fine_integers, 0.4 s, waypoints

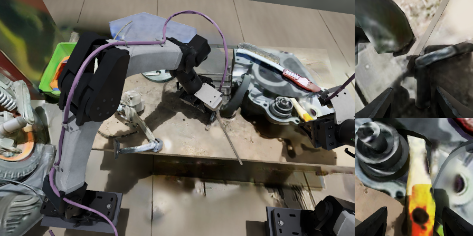R 239 -300 126, 58 28 -76, 40 -92 -4, 53. L 345 -30 23, -13 -48 -87, -79 58 -20, 39. Camera -31 10 618, 47 8 -88, 9 -99 -4
23880,-29987,12577,-27419,-5467,-9939,5319,34469,-3011,2277,11847,-24765,5525,3930

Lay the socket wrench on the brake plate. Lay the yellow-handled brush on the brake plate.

25257,-30057,11320,-27540,-5468,-10431,5400,34169,-3247,264,11945,-24580,5391,4040
